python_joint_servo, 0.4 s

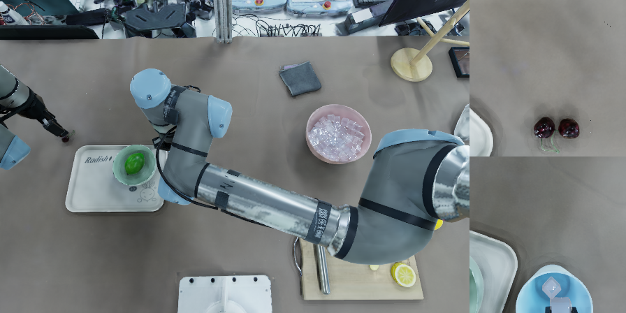R joints 29 -19 56 -86 109 50, 491 121 95, 0 -1 -100, 33 -94 0, 19. L joints -60 -107 -79 -112 -128 -173, 585 531 65, 0 0 -100, 73 69 0, 76. Camera 198 -31 823, 34 -1 -94, -2 -100 0
right.servo_j([0.508, -0.332, 0.971, -1.500, 1.908, 0.868])
right.gripper.move(0.019)
left.servo_j([-1.044, -1.867, -1.385, -1.949, -2.228, -3.023])
left.gripper.move(0.076)

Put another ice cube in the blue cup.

right.servo_j([0.503, -0.318, 0.910, -1.447, 1.905, 0.872])
right.gripper.move(0.000)
